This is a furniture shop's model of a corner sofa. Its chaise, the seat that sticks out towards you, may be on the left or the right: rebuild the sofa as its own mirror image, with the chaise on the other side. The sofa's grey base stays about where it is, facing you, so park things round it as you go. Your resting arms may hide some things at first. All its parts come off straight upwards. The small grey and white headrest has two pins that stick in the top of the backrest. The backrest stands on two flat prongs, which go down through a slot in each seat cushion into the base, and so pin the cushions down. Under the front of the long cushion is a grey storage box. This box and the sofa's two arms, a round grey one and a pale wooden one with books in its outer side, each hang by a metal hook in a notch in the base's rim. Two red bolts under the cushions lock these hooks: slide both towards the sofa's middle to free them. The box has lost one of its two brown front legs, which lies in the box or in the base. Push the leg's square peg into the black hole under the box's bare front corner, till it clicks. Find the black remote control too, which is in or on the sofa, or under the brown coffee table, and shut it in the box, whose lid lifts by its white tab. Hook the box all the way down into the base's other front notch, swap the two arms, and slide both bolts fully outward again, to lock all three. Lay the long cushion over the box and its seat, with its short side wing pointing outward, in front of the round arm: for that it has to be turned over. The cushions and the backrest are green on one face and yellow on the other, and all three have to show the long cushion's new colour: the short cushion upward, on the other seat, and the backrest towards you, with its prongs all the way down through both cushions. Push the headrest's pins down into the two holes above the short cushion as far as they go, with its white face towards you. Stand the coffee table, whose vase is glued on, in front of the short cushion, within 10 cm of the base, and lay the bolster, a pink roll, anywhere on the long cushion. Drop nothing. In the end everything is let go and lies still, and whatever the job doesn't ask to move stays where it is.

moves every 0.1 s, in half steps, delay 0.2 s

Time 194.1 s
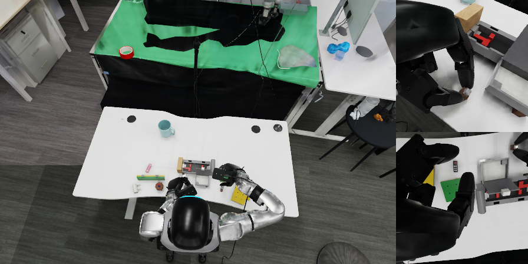C559 R533771339450579465476526593027e578725297 L494808342553585498492503400011e453767285

R500500500500500500505
R500500500500500500505
R500500500500500500505
R500500500500500500505
R500500500500500500505
R500500500500500500505
R500500500500500500505
R500500500500500500505 L500502498500500500533
R500500500500500500505 L500502498500500500533
R500500500500500500505 L500502498500500500525
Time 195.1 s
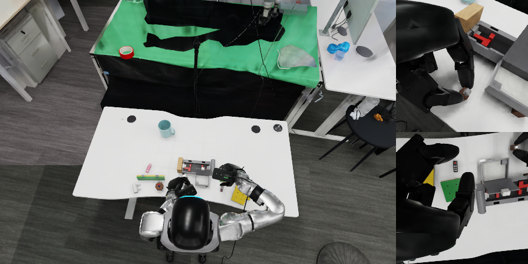C559 R533771339450579465476526593027e578725297 L494808342554584498492503400012e453767285

R500500500500500500505 L502494502502500498517
R500500500500500500505 L502494502502500498512
R500500500500500500505 L502494502502500498508
R500500500500500500505 L502496502502500498507
R500500500500500500505 L500498502502500500506
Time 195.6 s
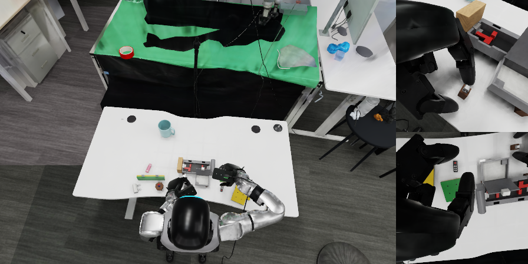C559 R533771339450579465476526593027e578725297 L494808341553584497492501400032e453767284

R500500500500500500505 L500498502502500500505
R500500500500500500505 L500500502500500500505
R502514500510490493505 L504486504504502498505
R504526502517478487505 L508474506506502496505
R506532502525470483500 L508466506506502498505
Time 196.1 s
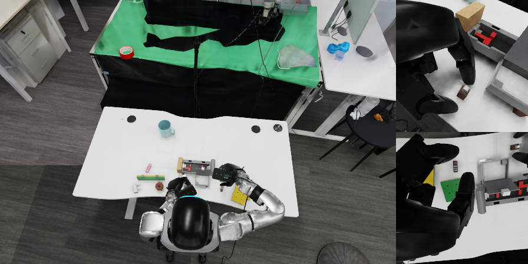C559 R533771339451580465475526593027e578726297 L494808341554584498492502400033e453767284

R506532504527468480500 L504466502502502500505
R508532502529468480500 L496472496498500504505
R506534504529468480500 L490476493492498506505
R506534502529466480496 L492486494494498506505
R506534502529466480500 L494494498496500504505
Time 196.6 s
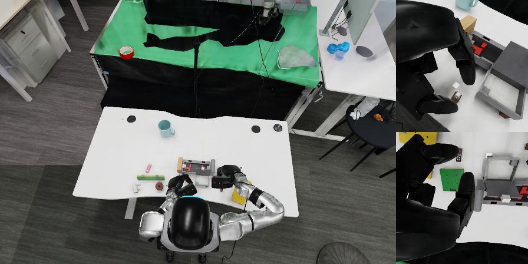C559 R535777340468590472459513590027e578728296 L495801342555583499491505400034e452767284

R506536500527466480500 L498500500500500502505
R504536500527466482500 L498500500500500502505
R504536498527466480500 L498500500500500502505
R506536498527466480500
R506536498527466480494
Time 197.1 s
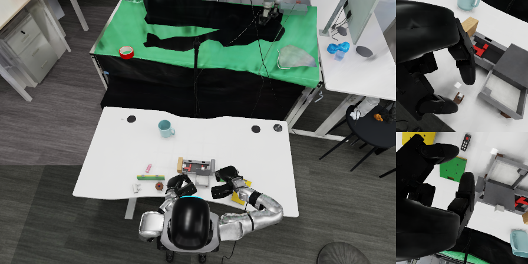C559 R536784341486598487439502579027e578730296 L495800341554584497492502400034e452767284

R506536498525466481494
R506536496525466481494
R504536496525466481500
R506538496525466481500
R506538496525466481500
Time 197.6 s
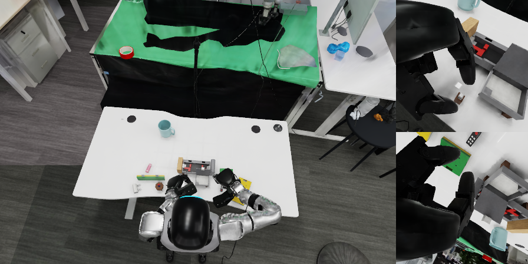C559 R537791342501600507422497562023e577733296 L494800341554584497492502400034e452767284

R504526494515478487500
R504524492515480489500
R502524492515478489500
R504524494513480489500
R504522494511482489500
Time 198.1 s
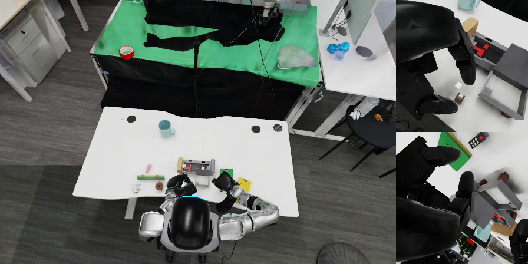C559 R538797342509597524411497545022e576736296 L494800341554584497492502400034e452767284

R504522492510484491500
R502522492510484491500
R504522494510484491500
R504518492508488494500
R502512492504492496500
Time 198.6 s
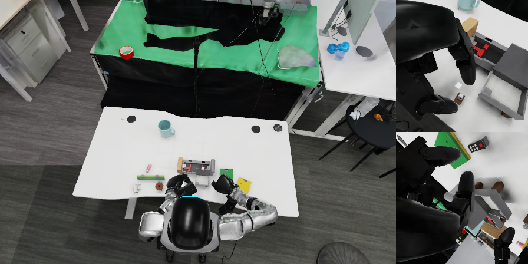C559 R539800343512593535406499533022e575739297 L494800341554584497492502400034e452767284

R499508490
R497506490
R499506490
R497506490
R500504492
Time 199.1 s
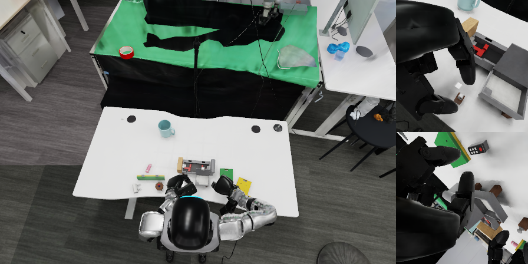C559 R539801343513591539404501530022e574740297 L494800341554584497492502400034e452767284

R500502496
hold
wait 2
R500514498
R500526498498496500500
R504530500
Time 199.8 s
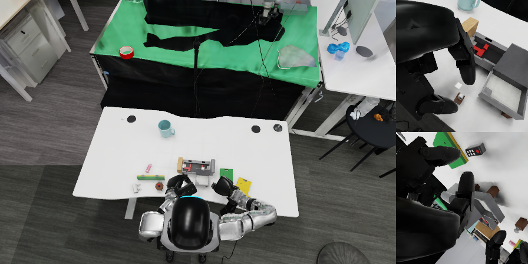C559 R539802342512592538404501529022e574740297 L494800341554584497492502400034e452767284

R506522502500496498500
R504518502
R502518500
R502518500
R504518500
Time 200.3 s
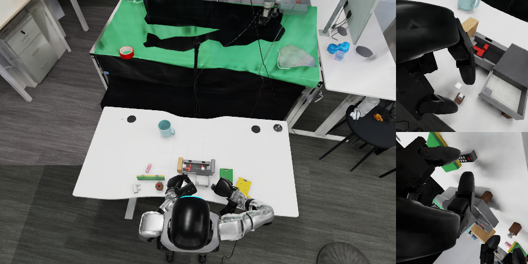C559 R539807342511592538404500527022e572743298 L494800341554584497492502400034e452767284

R504518500
R504516500
R502510500500500498480
R502504500500500498480
R500502498500498498489
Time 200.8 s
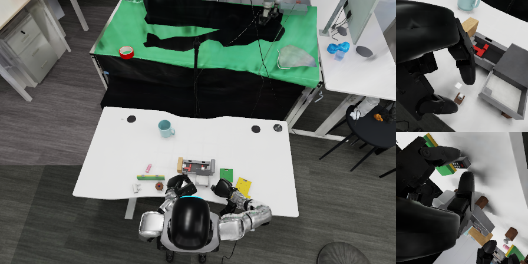C559 R539810342511592538404500527018e571745298 L494800341554584497492502400034e452767284

R500502498500500498492
R500502500500500498492
R502502498500500500492
hold
hold
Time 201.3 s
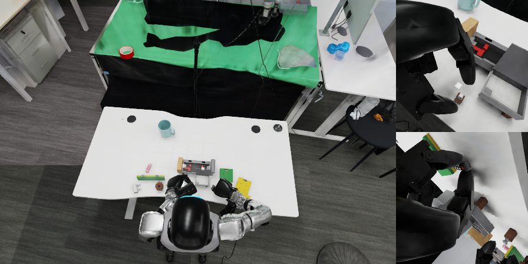C559 R539810342511592539404501527011e571745298 L494800341554584497492502400034e452767284

hold
hold
R496486500500498502492 L482486503500502498500
R494472500502498504492 L464472506500502496500
R490456501502500504492 L454458509500502492500
R492446506502504500492 L456456506497502490500
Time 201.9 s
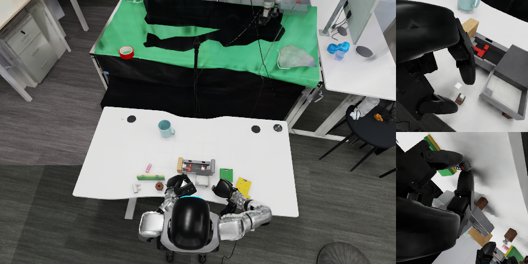C559 R540810341511592538404501526011e571745297 L493799342553585497491502400034e451767284

R479442511502518500492 L472470506498502492500
R465444514504530500492 L488484505
R445448519504538504492 L498496502
R439452521504542504492
R431458526506542504492
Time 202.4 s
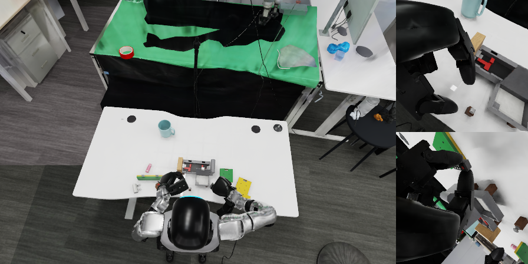C559 R536801341518592536407504537011e573742296 L486793343556582495490501401034e445765284

R435464528508540502492
R459472524508528500492
R469478526508524500492
R471482526506522500492
R463484524506522502492
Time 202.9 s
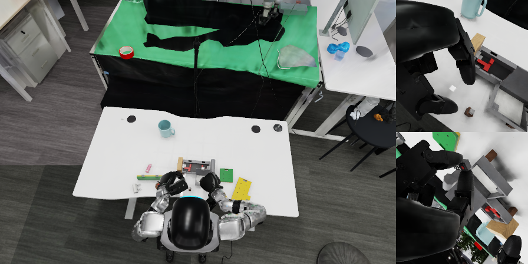C559 R524796344527592530420503560011e566750300 L486792343557582495490501401034e445765284

R475484521506520500492
R481488521506516500492
R483488519506514500492
R483490519506512502492
R483488519508510502492
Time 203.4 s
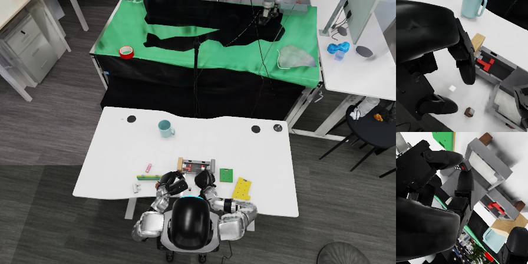C559 R518795347531591526430504571011e558755303 L486792343557582495490501401034e445765284

R483490517508510502492
R485488517508510502492
R491488515506506502492
R495486512506502502492
R495486510506500502492
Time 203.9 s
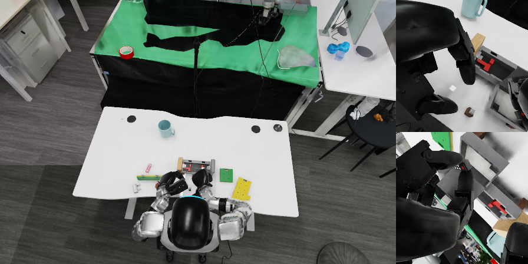C559 R515796349534591524436504576011e553757304 L486793343557582495490501401034e445765284

R495486510506500502492
R493486510506500504492
R493486510506500504492
R492488506
R494490504
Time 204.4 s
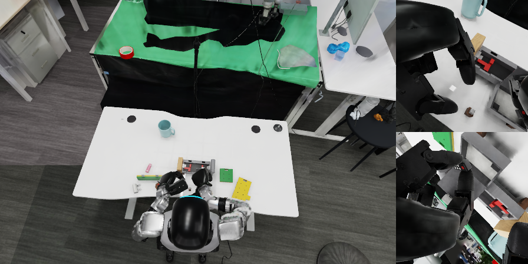C559 R515795349535591524436504577011e553757305 L486793343557582495490501401034e445765284

R496494502
hold
hold
hold
R500510500498498500492
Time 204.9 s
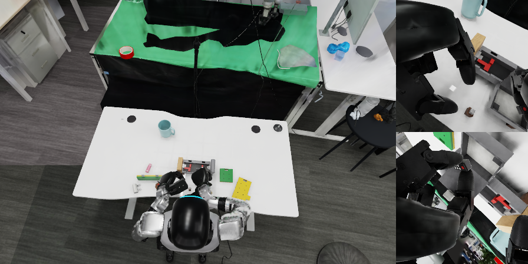C559 R514794350534590526436501577011e552757305 L486793343557582495490501401034e445765284

R500518498
R500524498
R502526496496498500492
R504524496
R504524496
R504524496
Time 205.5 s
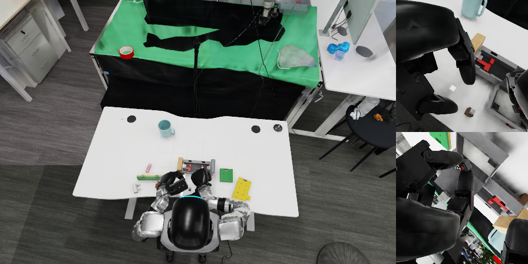C559 R514797351532591527435500576011e552758304 L486793343557582495490501401034e445765284

R502520496
R504514496
R504510496
R502508494
R504508494
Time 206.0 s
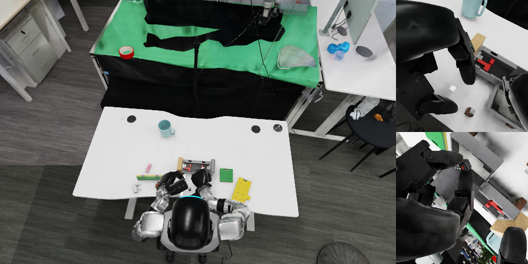C559 R514799351532591528435500576011e551759303 L486793343557582495490501401034e445765284

R504508494
R502506496
R502504498
hold
hold
hold
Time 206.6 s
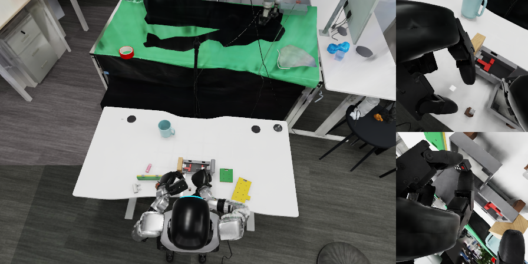C559 R514800350532591526435501576011e551759303 L486793343557582495490501401034e445765284

hold
R500500500500500500514
R500500500500500500511
R500500500500500500508
R500500500500500500505
R500500500500500500505
R500500500500500500505
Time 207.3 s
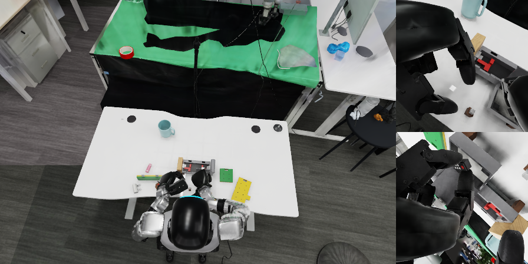C559 R514800350532591526435501576013e551759303 L486793343557582495490501401034e445765284

R494486502502498502505 L488486509498500496500
R490470505504496504505 L477472517496502494500
R494452502502498504505 L469462522494502492500
R502442500500502500505 L471458524493502490500
R514430495493512510506 L481472515496502492500
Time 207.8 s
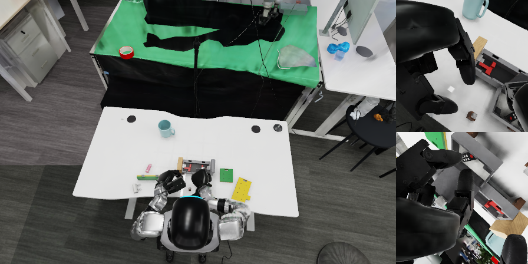C559 R514798350531591526434501575013e552758304 L483790345558581493489500401034e443764285

R522420493489520523506 L492484508
R516440495493516522506 L498494502
R512450503491516525509 L500496502
R519450511487522527509 L500496502
R525450519482528529512 L498496502
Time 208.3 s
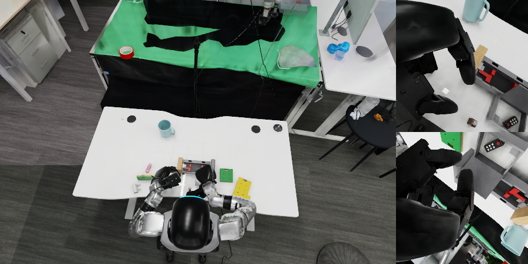C559 R518785349526595518441501581014e558753305 L480786347561579491488497401034e441763288

R519452525482528531511 L500496502
R516466529480528529512
R514472531478528529511
R508480536478530527512
R504484536477530525511
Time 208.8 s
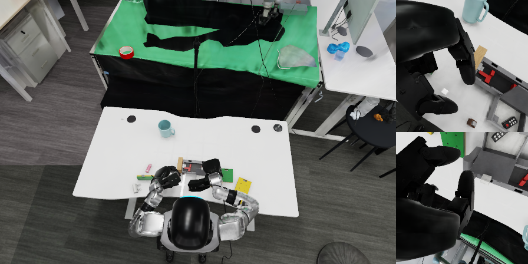C559 R522778352508600501457503590022e560750307 L480786347561579491488498401034e441762288

R498492534475532523510
R494496532475532523509
R484502529475532521507
R481502525479530517506
R485502521483524513506
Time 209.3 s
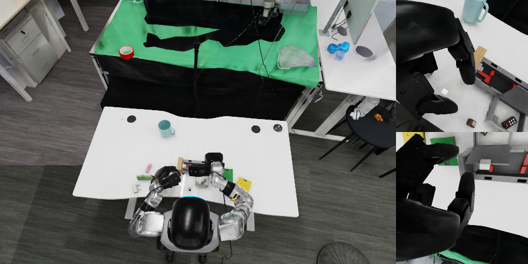C559 R520777358488598482475515596028e555750312 L480786347561579491488498401034e441762288

R489502515488518509506
R489500511490514507506
R489498511494512506505
R489496511494512506505
R487498511494510506505
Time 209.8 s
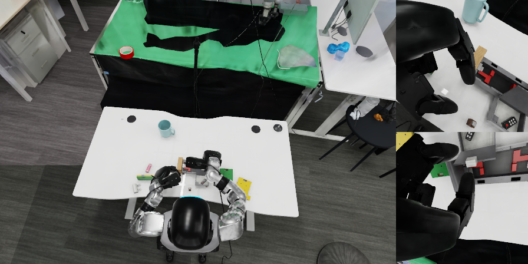C559 R516779360478594473486524596029e548750316 L480786347561579491488498401034e441762288

R487496511494510504505
R492496508496508504505
R498492508500504502505
R500492506502502502505
R498492506502500500505
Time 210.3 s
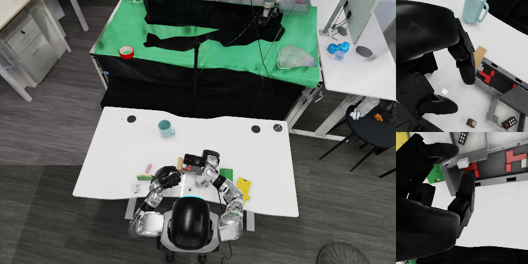C559 R513780361473591470492529595029e544749317 L480786347561579491488498401034e441762288

R498492506502500500505
R498492506502500500505
R498492504502500502505
R498494502502500502505
R500496500500500500505
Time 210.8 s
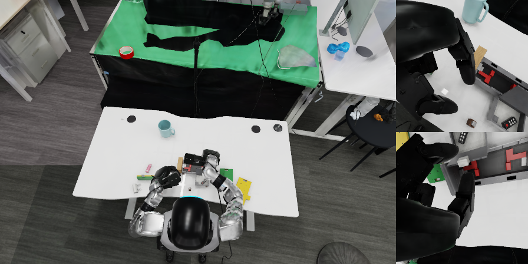C559 R513779362473592470493529595029e544749318 L480786347561579491488498401034e441762288

R500498500500500500505
R500500500500500500505
R500500500500500500505
R502500500500500500505
R502514500
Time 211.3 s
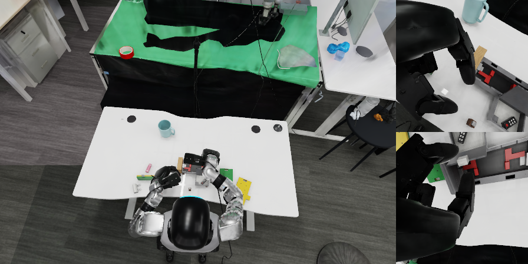C559 R513779362472591471492528596029e544749318 L480786347561579491488498401034e441762288

R500528500
R500540500
R502542500
R493532480504496504488
R486522459510490507488
R485510455523490509493
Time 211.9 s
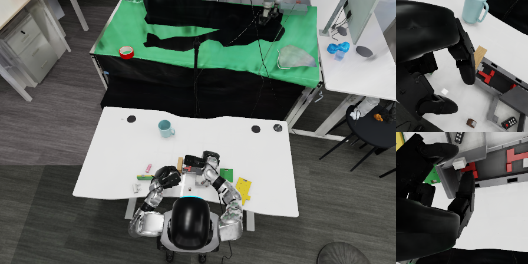C559 R513785362472591471492528596029e544752315 L480786347561579491488498401034e441762288

R492504462530492504500
R496506468534496504500
R498506472536496502500
R501510476536496502504
R503512480536496500500
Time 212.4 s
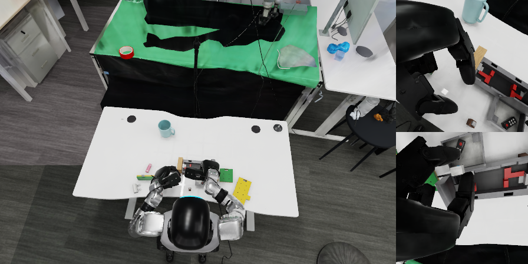C559 R512789353468594484488512598023e547760304 L480786347561579491488498401034e441762288

R501518480536494500505
R501518484538494500500
R501522486538492500506
R497524488538490500506
R493530486534488502508
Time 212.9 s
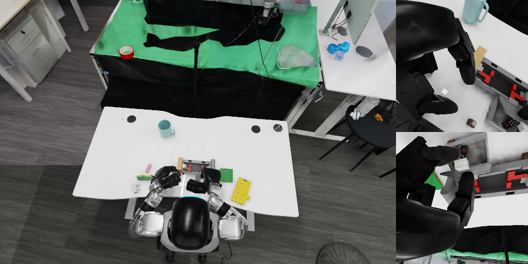C559 R514793349469595509486486598023e550765291 L480786347561579491488498401034e441762288

R491534484532486502507
R483524487532486506510
R475514487531486510510
R475514489523490511513
R477518489515492511511
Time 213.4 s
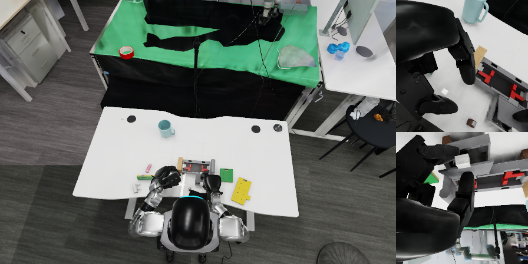C559 R514798348467588533479459589026e551766282 L480786347561579491488498401034e441762288

R485530489504496508513
R491542488496498504512
R491538484492498502511
R493536480490496503510
R497540474486498501509
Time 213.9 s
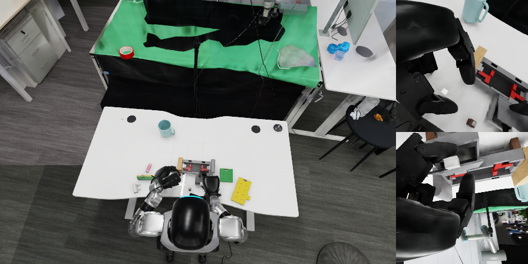C559 R511798351461580546479443580033e549766283 L480786347561579491488498401034e441762288

R498546472482498501509
R498546470480498499508
R498544468478498499508
R497536450480500497508
R494528432482500499508
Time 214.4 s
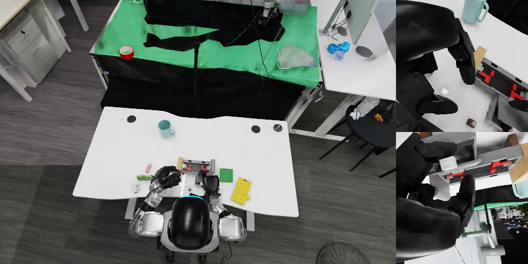C559 R510798352459577548479440577034e548766283 L480786347561579491488498401034e441762288

R490500428486496495509
R488476435485490489509
R488468459491482478510
R485468483496476470510
R480468503504472466516
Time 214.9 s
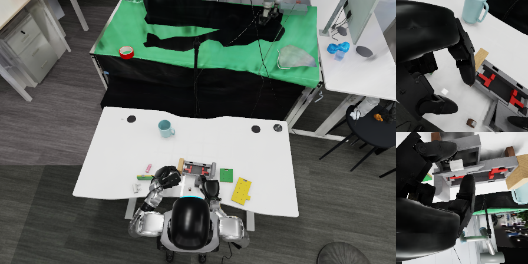C559 R510797343462582542475447581037e551766278 L480786347561579491488498401035e441762288

R478474507502470464515
R479480513502470466520
R477484515502468466517
R475492519502468466521
R475496521502468466518
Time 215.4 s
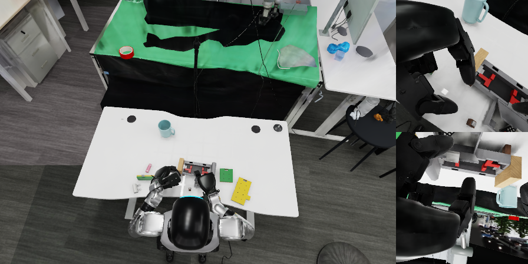C559 R508789347477589539447455571050e555763286 L480786347561579491488498401035e441762288

R480506527502468466521
R482510529504466466518
R486518533504466464519
R490522535504468466516
R496528538504468466514
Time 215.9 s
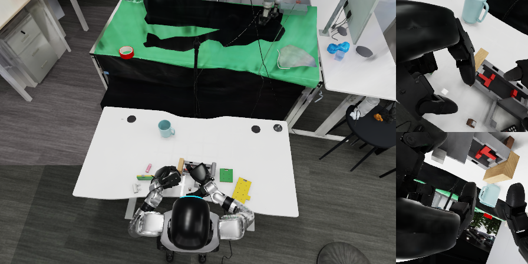C559 R503786356491591541421468552069e555758300 L480786347561579491488498401035e441762288

R498530538506468468511
R504534534506470470508
R510534531507476476507
R513534525503480478505
R515530513499490484505
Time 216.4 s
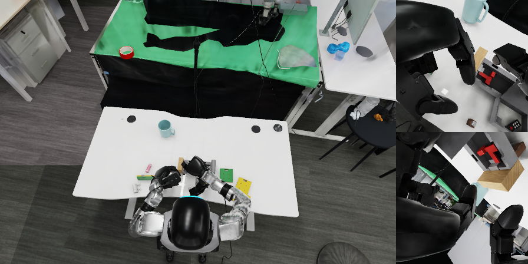C559 R502788366501587548405486529080e552752311 L480786347561579491488498401035e441762288

R516530507497494486500
R516530505497494488500
R518532507497494488500
R520534505497494488500
R520534505495496486500
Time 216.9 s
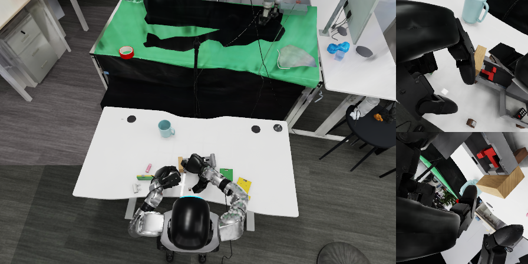C559 R502790370503584554402493517082e549750315 L480786347561579491488498401035e441762288

R522534505495496486500
R522534501493498488500
R522532495492502492500
R520528491492504492500
R517528489492504494500
